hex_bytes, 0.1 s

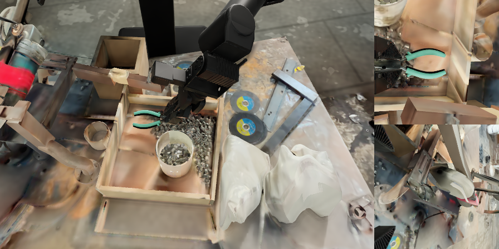R -452 504 585, 23 56 -79, -96 -2 -29, 108. L -53 679 369, -50 87 0, -1 0 100, 18. Camera 747, 0 89 45, 100 0 0

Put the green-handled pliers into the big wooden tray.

8008008008008008000007ED808851800800800FFF
